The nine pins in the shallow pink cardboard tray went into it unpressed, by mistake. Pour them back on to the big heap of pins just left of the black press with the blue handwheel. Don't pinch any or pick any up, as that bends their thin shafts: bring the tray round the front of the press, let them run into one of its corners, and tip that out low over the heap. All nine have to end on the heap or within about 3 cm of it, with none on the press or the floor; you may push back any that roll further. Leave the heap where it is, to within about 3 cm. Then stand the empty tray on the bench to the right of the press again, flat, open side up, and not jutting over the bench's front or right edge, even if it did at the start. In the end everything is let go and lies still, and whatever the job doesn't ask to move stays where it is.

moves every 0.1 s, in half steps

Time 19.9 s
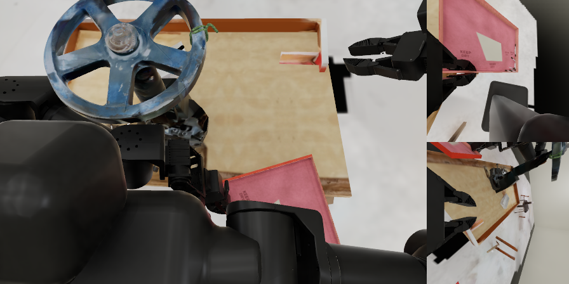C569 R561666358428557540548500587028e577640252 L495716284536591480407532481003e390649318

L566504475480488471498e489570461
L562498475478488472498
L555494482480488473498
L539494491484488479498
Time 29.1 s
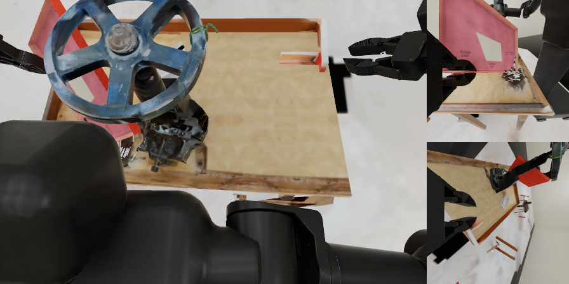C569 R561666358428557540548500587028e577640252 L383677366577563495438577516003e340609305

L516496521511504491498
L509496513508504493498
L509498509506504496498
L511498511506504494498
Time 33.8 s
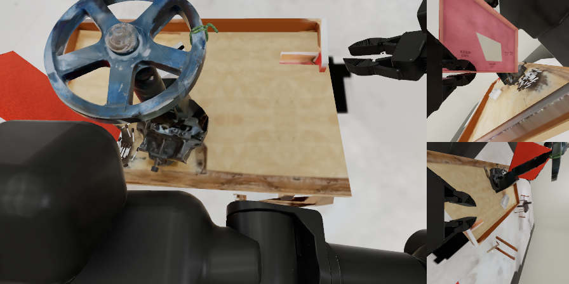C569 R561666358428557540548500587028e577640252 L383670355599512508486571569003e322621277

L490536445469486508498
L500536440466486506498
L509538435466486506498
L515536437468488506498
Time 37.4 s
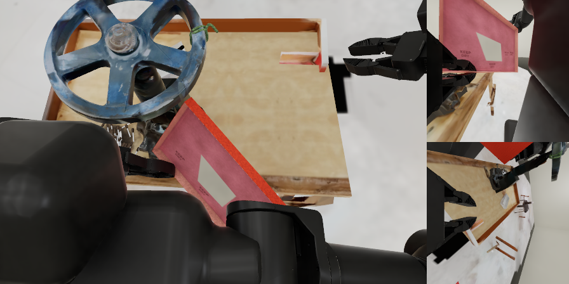C569 R561666358428557540548500587028e577640252 L465692302590543497457590497003e331636289

L570502503494500500498
L571506505488496501498
L571510511484492503498
L561508510486492503498e548542527
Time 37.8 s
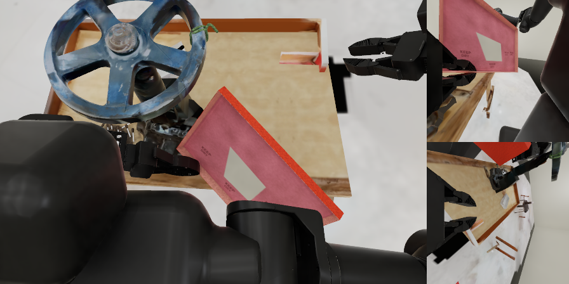C569 R561666358428557540548500587028e577640252 L479693304590544497456589487003e342643299

L559510512482486503498e547546519
L563516515474480504498
L559518510472480504498
L549520507470480506498
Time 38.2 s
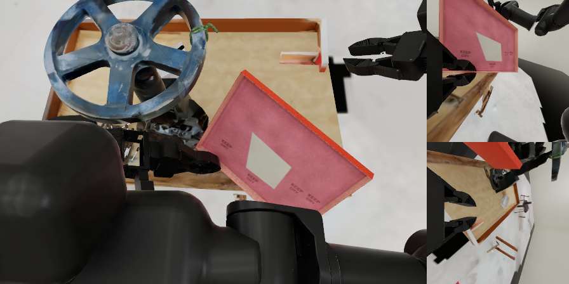C569 R561666358428557540548500587028e577640252 L491696307588548501456583466003e351652302

L538520503468480506498
L534518500470480506498
L528516498471480508498
L526514492468480506498
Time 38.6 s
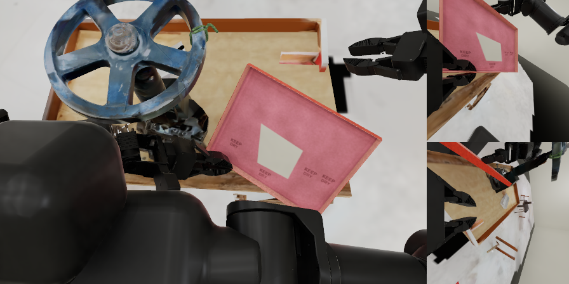C569 R561666358428557540548500587028e577640252 L497701308585553503458570442003e359658303

L521510490470480506498
L517510489470482506498
L517506487468482506498
L515506489468480506498
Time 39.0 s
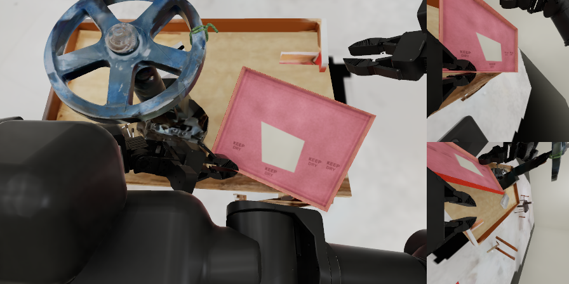C569 R561666358428557540548500587028e577640252 L499703306581558503464555424003e364664301

L513504487470482506498
L511504487470482506498
L509504489468480504498e532538472
L509504489468480504498e532540468
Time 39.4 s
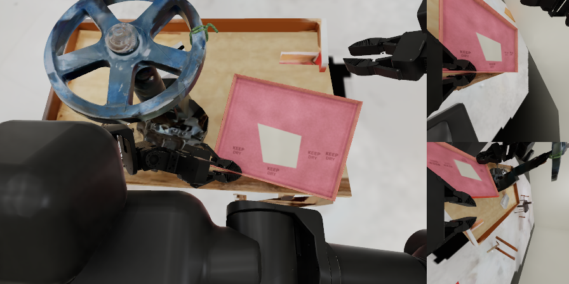C569 R561666358428557540548500587028e577640252 L501705304578563500475532409003e371671297

L507506489468480506498
L507508489468480506498
L506514494468478504498
L504520496470478504498
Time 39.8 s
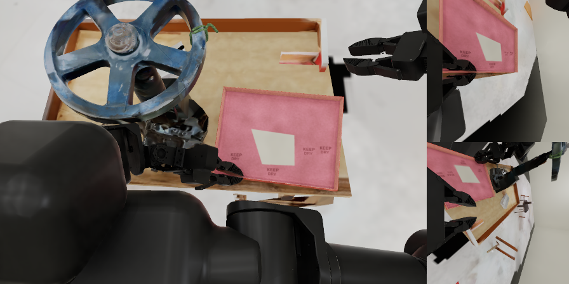C569 R561666358428557540548500587028e577640252 L502708302575566497488509401003e378678290

L500522500480484505498
L500518502490492503498
L500516504496496502498
L500514502496496502498
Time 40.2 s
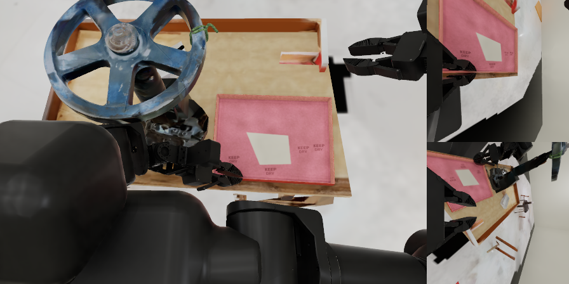C569 R561666358428557540548500587028e577640252 L501712303573568497494502400003e380680287

L500514502
L500514502496496502498
L498516500496496502498
L498510500
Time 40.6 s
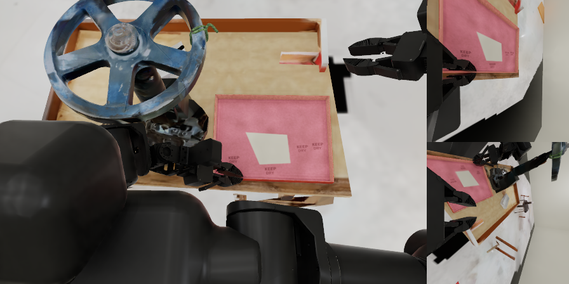C569 R561666358428557540548500587028e577640252 L502714303573569497496500400003e381681286

L498506500e494496506
L496506498e494496506
L496508498
L496506498
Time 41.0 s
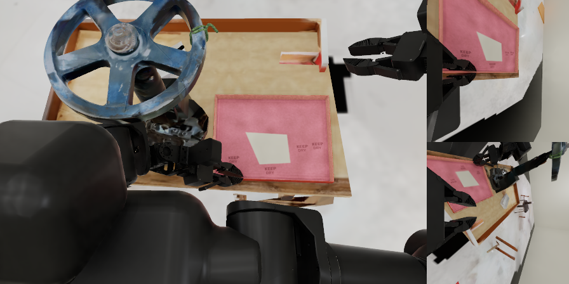C569 R561666358428557540548500587028e577640252 L502714303573568497496500400004e381681287

L496506498
L498506498
L498506498
L498504498500500502527
L498504498500500502527
L496484500500500502522
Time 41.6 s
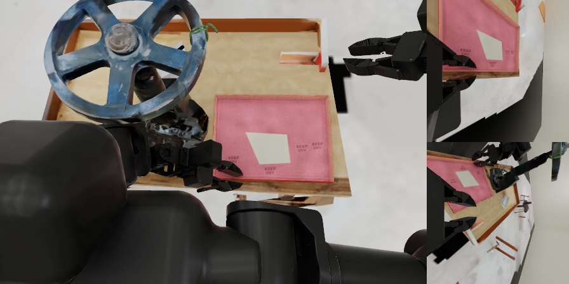C569 R561666358428557540548500587028e577640252 L501714302572569496496499400023e380681286

L494466506502500502509
L482442505495494490500
L468430502487490481500
L446444504478484479500e438510450
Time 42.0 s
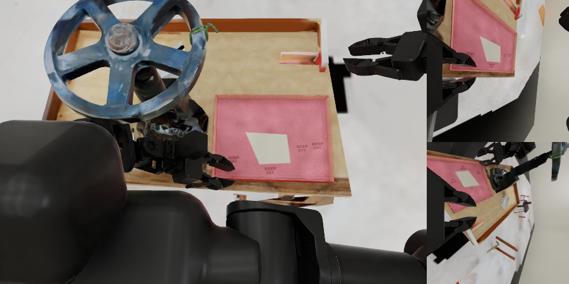C569 R561666358428557540548500587028e577640252 L497706303575566496499495400028e378681284

L442450504476480478500
L464472507487486485500
L462474503489488485500
L448468502483486481500
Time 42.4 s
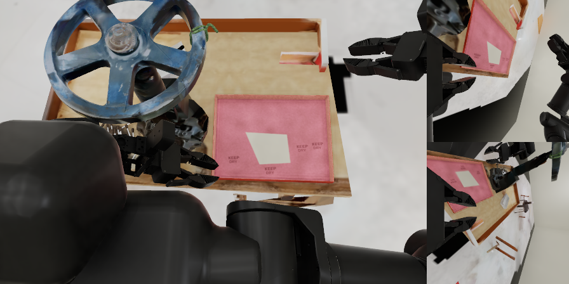C569 R561666358428557540548500587028e577640252 L486699303584554496509479403028e366683272

L458478507487488487500
L458480505489488489500
L444472502487486485500
L454482507491488489500
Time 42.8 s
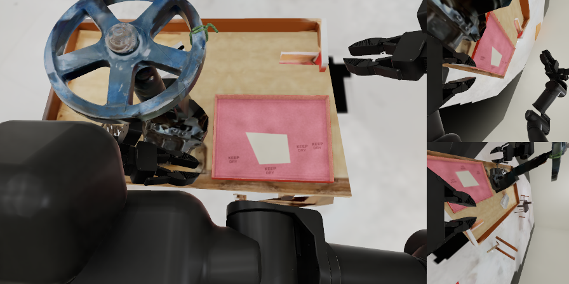C569 R561666358428557540548500587028e577640252 L476695303588547499515469406028e357681260

L454484507491488489500
L444476504489488487500
L454486507493490492500
L454484507493490492500
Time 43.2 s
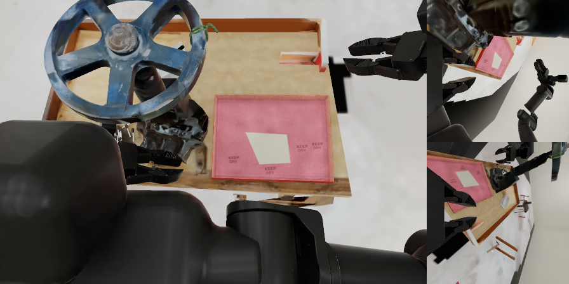C569 R561666358428557540548500587028e577640252 L467693304591542502519463409028e351678252

L442476504491488489500
L454486507495490492500
L454486505496490494500
L442478506493488492500e459458453
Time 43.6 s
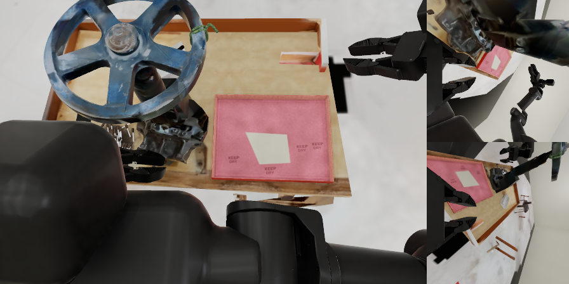C569 R561666358428557540548500587028e577640252 L456689305593536506523456413028e344672241

L454484507498490494500e465464466
L452486507498492496500
L442480504498490494500
L452484507500492496500
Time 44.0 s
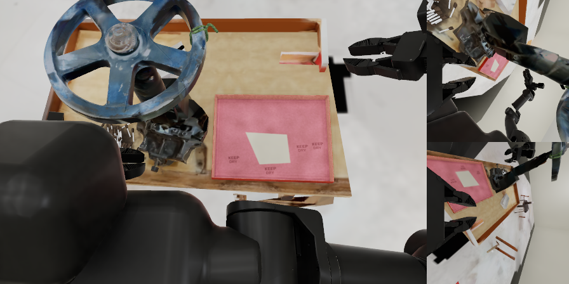C569 R561666358428557540548500587028e577640252 L447687306594533511526453415028e338665234

L454484503500494498500
L442476506500492498500
L454482507500492498500
L452482505502492500500
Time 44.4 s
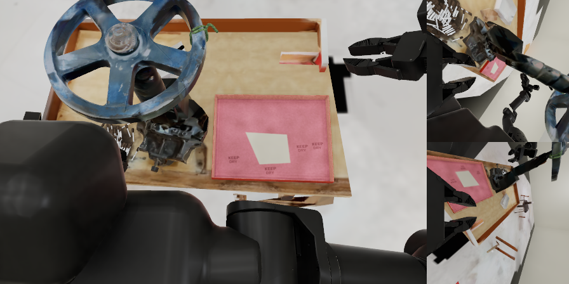C569 R561666358428557540548500587028e577640252 L436684306594532515529452417028e335659226

L442472506504492500500
L454478507504494500500
L454476505506494502500
L442470506508492503500
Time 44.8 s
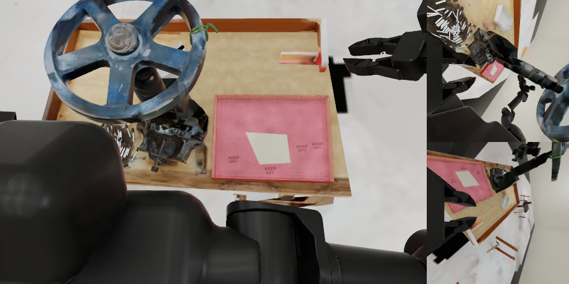C569 R561666358428557540548500587028e577640252 L428680307593532518532454417028e335654220

L452474507508492503500
L452470505508494505500
L440460502513494509500
L430450507519494515500
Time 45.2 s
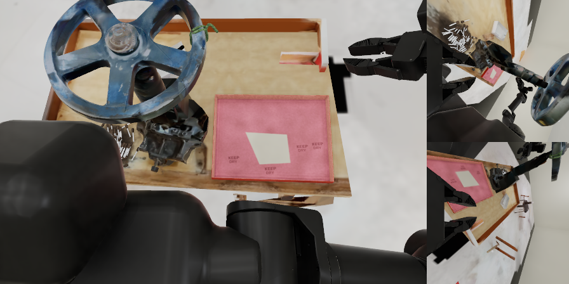C569 R561666358428557540548500587028e577640252 L416674307591534524537460416028e337650212

L432446509521494517500
L441440510525494518500
L447434510530494522500
L458438507530496522500e514484473
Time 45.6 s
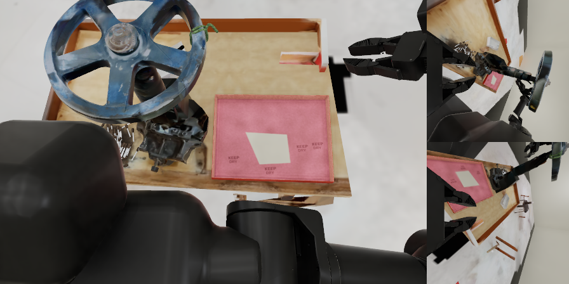C569 R561666358428557540548500587028e577640252 L403661309584542535545482412028e340647205

L466446504528498520500e512484477
L482470501515498511500
L494488500506498504500
L500496500
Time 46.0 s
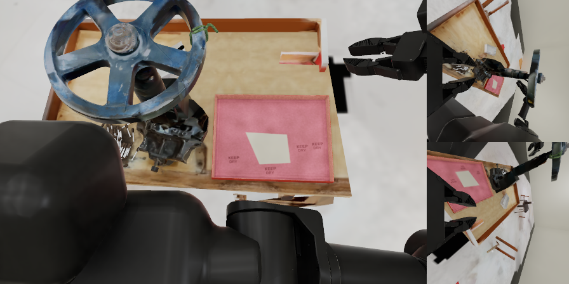C569 R561666358428557540548500587028e577640252 L399656309581544539547493412028e342645203

hold
hold
hold
hold
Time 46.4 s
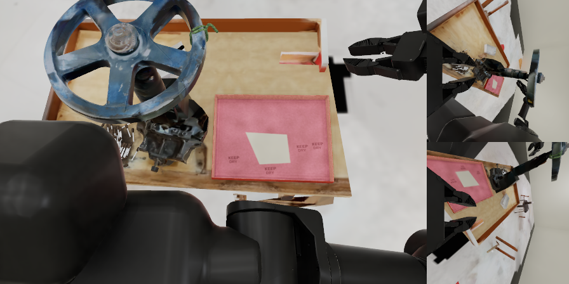C569 R561666358428557540548500587028e577640252 L399656309581544539547493412028e342645203

hold
hold
hold
hold
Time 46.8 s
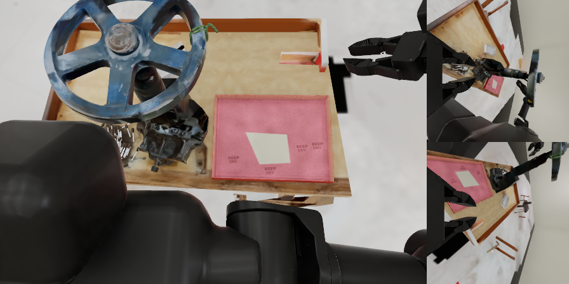C569 R561666358428557540548500587028e577640252 L399656309581544539546494412028e342645203

hold
hold
hold
hold
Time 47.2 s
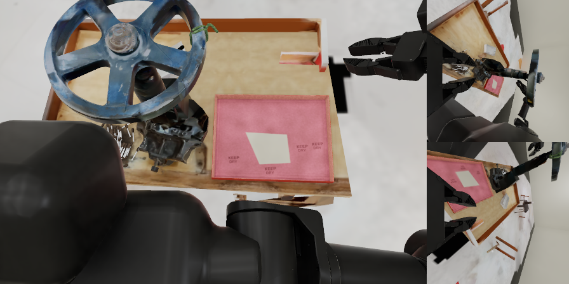C569 R561666358428557540548500587028e577640252 L399656309581544539546494412028e342645203

done
